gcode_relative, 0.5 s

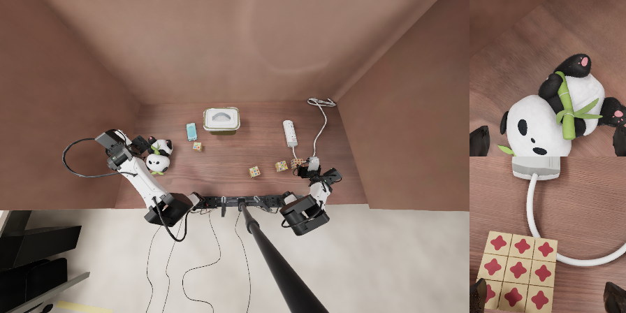R 217 -400 82, 72 -3 -70, 5 -99 10, 73. L 274 533 272, 45 46 -76, 72 -69 0, 82. Camera 26 45 891, 30 -1 -95, -1 -100 0

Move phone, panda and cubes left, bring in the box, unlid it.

T1 G91 G1 X-0.5 Y0.0 Z-0.1 A0.0 B0.0 C0.0 S73.4
T2 G91 G1 X0.0 Y0.0 Z0.0 A0.0 B0.0 C0.0 S80.4
